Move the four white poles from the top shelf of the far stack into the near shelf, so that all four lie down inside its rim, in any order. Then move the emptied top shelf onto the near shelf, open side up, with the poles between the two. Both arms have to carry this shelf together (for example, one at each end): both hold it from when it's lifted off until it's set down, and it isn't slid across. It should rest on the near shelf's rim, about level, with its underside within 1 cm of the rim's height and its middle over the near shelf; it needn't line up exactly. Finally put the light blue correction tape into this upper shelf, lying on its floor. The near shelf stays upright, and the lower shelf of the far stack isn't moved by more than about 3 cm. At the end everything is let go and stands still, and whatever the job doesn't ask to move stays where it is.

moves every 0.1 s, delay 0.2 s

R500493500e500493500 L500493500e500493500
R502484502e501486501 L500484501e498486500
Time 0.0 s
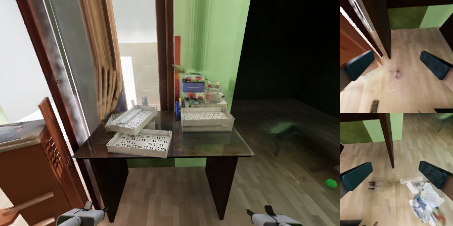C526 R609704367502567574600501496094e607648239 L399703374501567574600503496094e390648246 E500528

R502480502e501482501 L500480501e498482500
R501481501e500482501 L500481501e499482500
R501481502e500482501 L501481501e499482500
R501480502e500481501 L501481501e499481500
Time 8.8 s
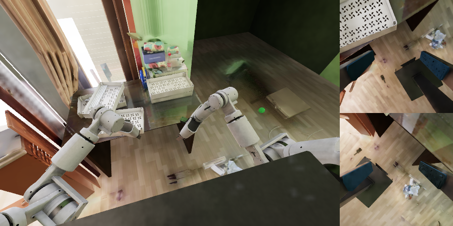C550 R512676361468593520552500585094e580631300 L440678358509595530596500473094e408616273 E484552

B519502504
B519502505
B519502505
B519502504
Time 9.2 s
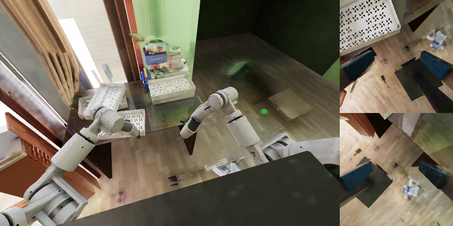C550 R512676361468593520552500585094e580631300 L440678358509595530596500473094e408616273 E484552

B519502504
B519502504
B519502504
B519502504
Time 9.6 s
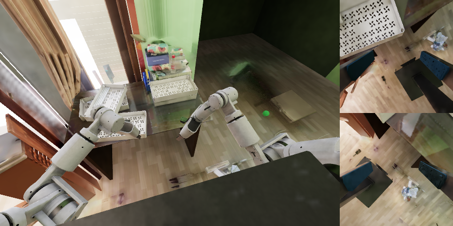C550 R512676361468593520552500585094e580631300 L440678358509595530596500473094e408616273 E484552

B519502504
B519502504
B519502504
B520503504
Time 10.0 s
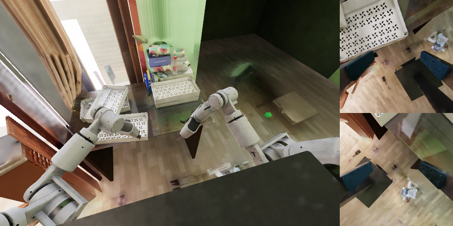C550 R512676361468593520552500585094e580631301 L440678358509595530596500473094e408616273 E484552

B520503505
B520503505
B519502504
B519502504
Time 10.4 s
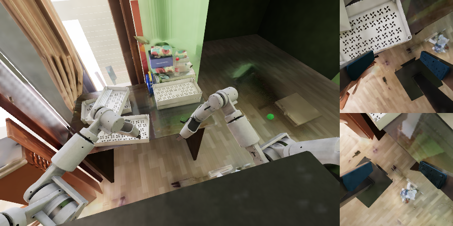C550 R512676361468593520552500585094e580631300 L440678358509595530596500473094e408616273 E484552

B519502504
B519502504
B519502504
B519502504
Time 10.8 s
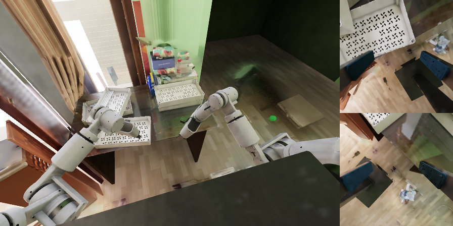C550 R512676361468593520552500585094e580631300 L440678358509595530596500473094e408616273 E484552

B519502504
B519502505
B519502505
B519502504
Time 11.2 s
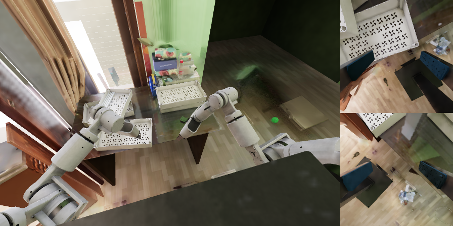C550 R512676361468593520552500585094e580631300 L440678358509595530596500473094e408616273 E484552

B519502504
B520502504
B520502504
B520502504
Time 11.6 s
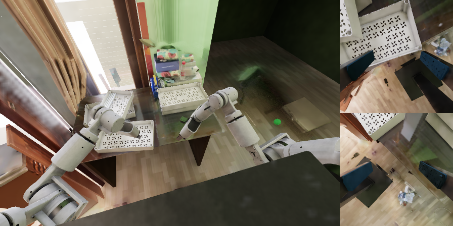C550 R512676361468593520552500585094e580631301 L440678358509595530596500473094e408616273 E484552

B519502504
B519502504
B519502505
B519502504
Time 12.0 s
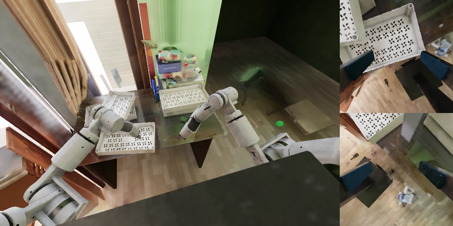C550 R512676361468593520552500585094e580631301 L440678358509595530596500473094e408616273 E484552

B519502504
B519502504
B519502505
B519502505
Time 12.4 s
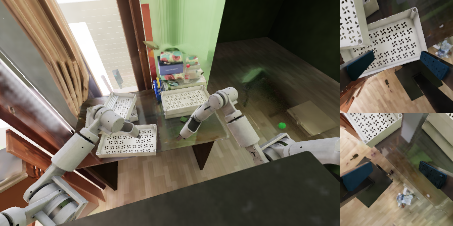C550 R512676361468593520552500585094e580631301 L440678358509595530596500473094e408616273 E484552

B519502504
B519502504
B519502504
B520502504
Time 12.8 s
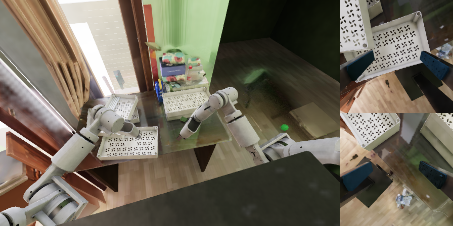C550 R512676361468593520552500585094e580631301 L440678358509595530596500473094e408616273 E484552

B520502504
B520502504
B519502504
B519502504
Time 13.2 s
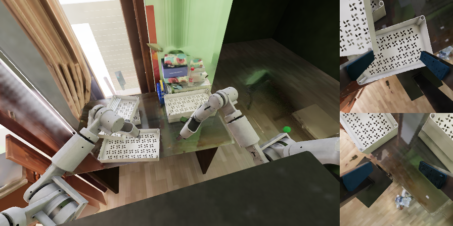C550 R512676361468593520552500585094e580631300 L440678358509595530596500473094e408616272 E484552

B519502504
B519502504
B519503505
B519503505
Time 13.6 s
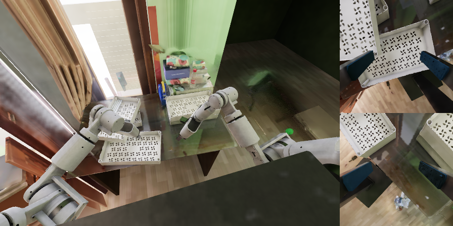C550 R512676361468593520552500585094e580631300 L440678358509595530596500473094e408616273 E484552

B519502504
B519502504
B519502504
B520502504
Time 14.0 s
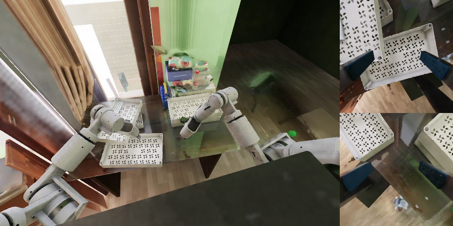C550 R512676361468593520552500585094e580631300 L440678358509595530596500473094e408616273 E484552

B520502504
B520502504
B519502504
B519502504
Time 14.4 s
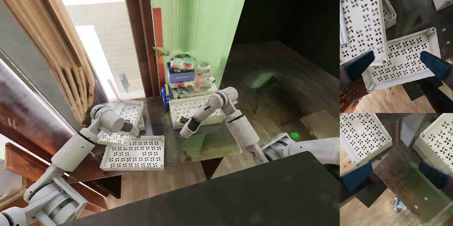C550 R512676361468593520552500585094e580631300 L440678358509595530596500473094e408616272 E484552

B519502504
B519502505
B519502505
B519502504
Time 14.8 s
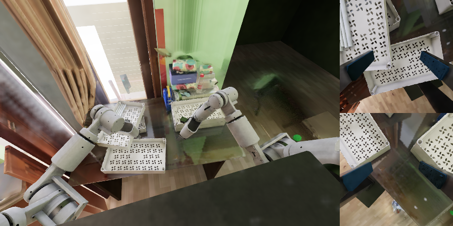C550 R512676361468593520552500585094e580631300 L440678358509595530596500473094e408616273 E484552

B519502504
B519502504
B520502504
B520502504
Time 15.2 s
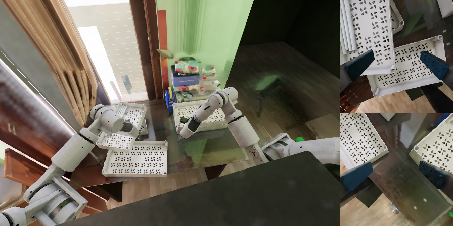C550 R512676361468593520552500585094e580631301 L440678358509595530596500473094e408616273 E484552

B520502504
B519502504
B519502504
B519502505
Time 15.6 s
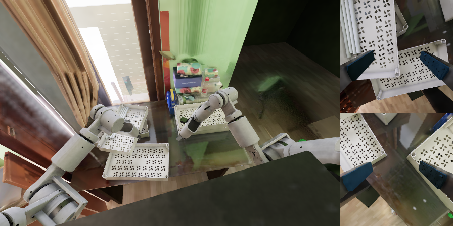C550 R512676361468593520552500585094e580631300 L440678358509595530596500473094e408616273 E484552

B519502504
B519502504
B519502504
B519502504
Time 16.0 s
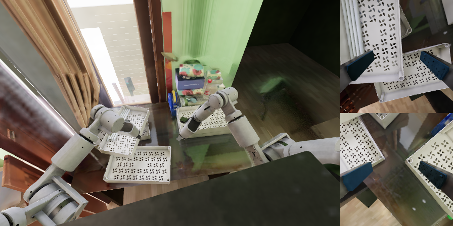C550 R512676361468593520552500585094e580631300 L440678358509595530596500473094e408616273 E484552

B519502504
B520502505
B520502504
B520502504
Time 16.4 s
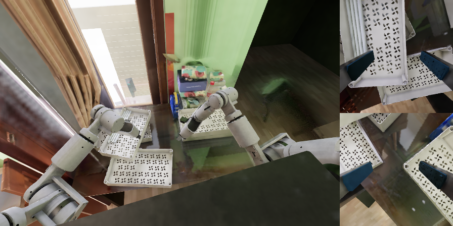C550 R512676361468593520552500585094e580631301 L440678358509595530596500473094e408616273 E484552

B519502504
B519502504
B519502504
B519502505
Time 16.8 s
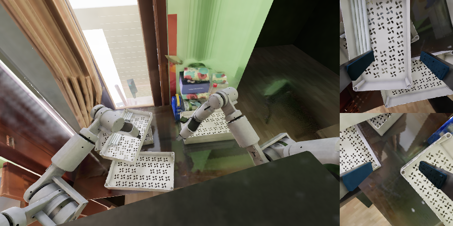C550 R512676361468593520552500585094e580631301 L440678358509595530596500473094e408616273 E484552

B519502505
B519502504
B519502504
B519502504
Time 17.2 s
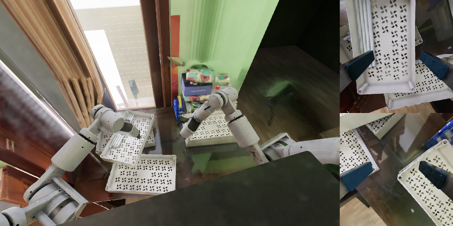C550 R512676361468593520552500585094e580631300 L440678358509595530596500473094e408616273 E484552

B519502504
B519502504
B520502504
B520502504
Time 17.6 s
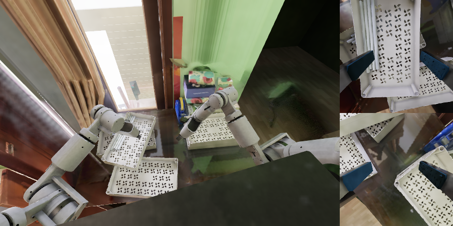C550 R512676361468593520552500585094e580631301 L440678358509595530596500473094e408616273 E484552

B520502504
B519502504
B519502505
B519502505
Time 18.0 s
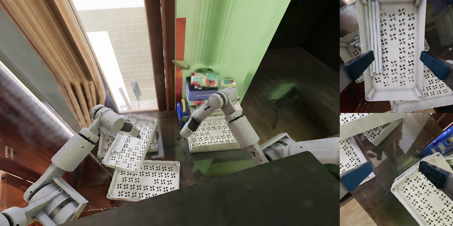C550 R512676361468593520552500585094e580631300 L440678358509595530596500473094e408616272 E484552

B519502504
B519502504
B519502504
B519502504
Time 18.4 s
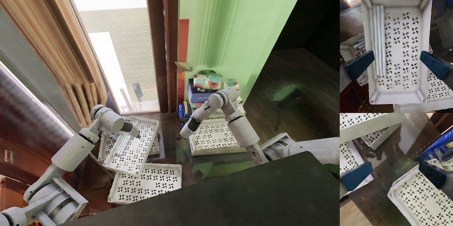C550 R512676361468593520552500585094e580631300 L440678358509595530596500473094e408616273 E484552

B520502504
B520502504
B520502504
B519502504
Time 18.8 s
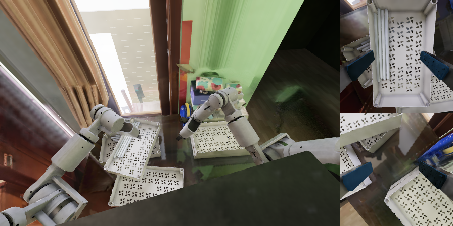C550 R512676361468593520552500585094e580631300 L440678358509595530596500473094e408616273 E484552

B519502504
B514501503
B509501502
hold
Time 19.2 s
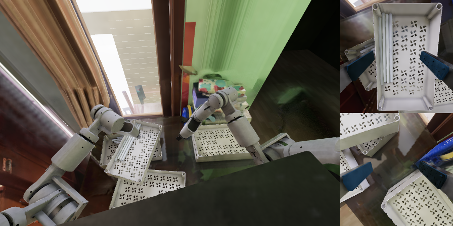C550 R512676361468593520552500585094e580631300 L440678358509595530596500473094e408616272 E484552

hold
hold
hold
L500509502500500500460
L500519504500500499460
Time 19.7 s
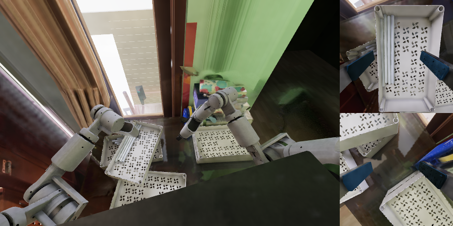C550 R512676361468593520552500585094e580631300 L440679358509595530596500473089e408616272 E484552

L499524504500500499460
L498526503500500500469e489496504
L497525502500500500482e486495505
L495524501500500500493
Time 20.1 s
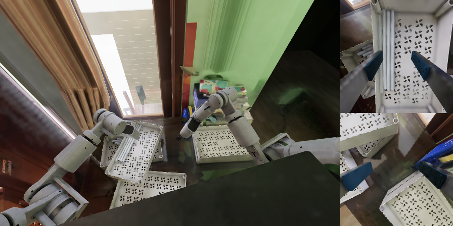C550 R512676361468593520552500585094e580631300 L441688359509595529596499473046e407616272 E484552

L497513500
L499503500
hold
hold
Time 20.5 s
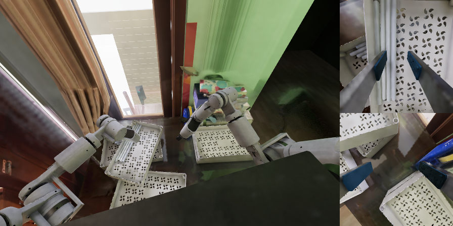C550 R512676361468593520552500585094e580631300 L439694359509595529596499474040e404616273 E484552

L500508500
L499515500500501500500
L499515498
L500512497e494498502
L500506498e493497503
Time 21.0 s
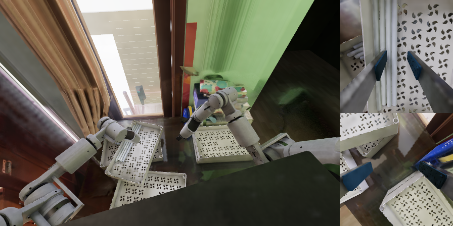C550 R512676361468593520552500585094e580631301 L438699359509595530596499473040e404616273 E484552

L498502499
L500500500500500500500 B500500500
L500500500
L499504498
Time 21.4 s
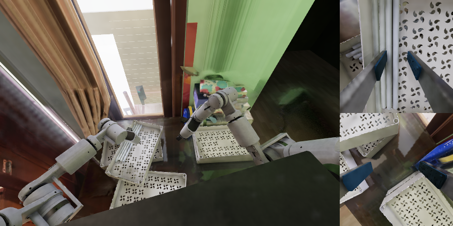C550 R512676361468593520552500585094e580631300 L439699360510595530596499472040e404616273 E484552

L499503498
hold
hold
L501502499
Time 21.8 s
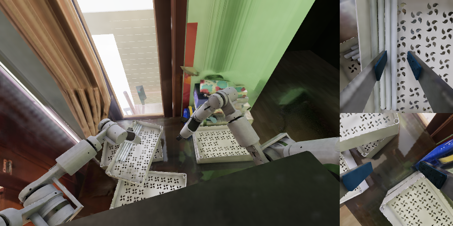C550 R512676361468593520552500585094e580631301 L440699360510594531596499472040e404617272 E484552

L502503498
L505502497
L508502496e499496504
L510502496e499495505
L509501496
